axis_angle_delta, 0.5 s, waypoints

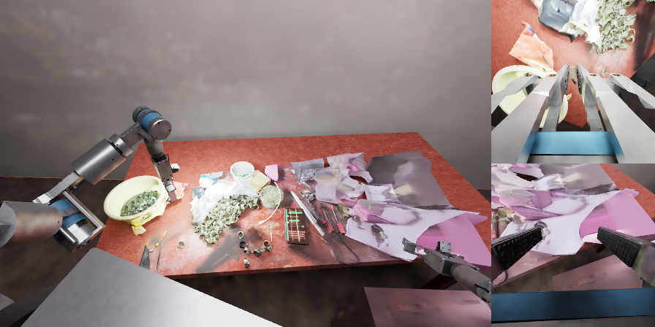R 625 -403 104, 74 0 -68, 2 -100 1, 92. L 484 481 149, 2 0 -100, -58 -81 -1, 13. Base. Head 21 43. Camera 47 20 855, 69 25 -68, 35 -94 0

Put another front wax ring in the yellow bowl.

right position: 0.0 0.1 0.1; rotation: 0.28 -0.96 -0.09 0.1
left position: 0.1 11.9 -1.1; rotation: 0.04 -0.02 1.00 8.2; gripper: 0.0
head: -0.2 0.0
